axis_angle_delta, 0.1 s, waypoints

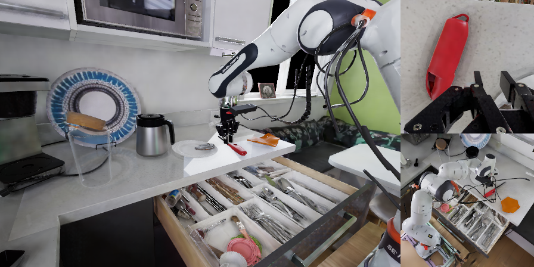R 664 -15 66, -8 -6 -99, -14 99 -5, 30. Camera -33 553 378, 82 -48 -30, -49 -87 4

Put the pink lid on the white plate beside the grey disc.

position: -6.0 2.6 0.4; rotation: -0.05 -0.18 0.98 8.5; gripper: 3.0
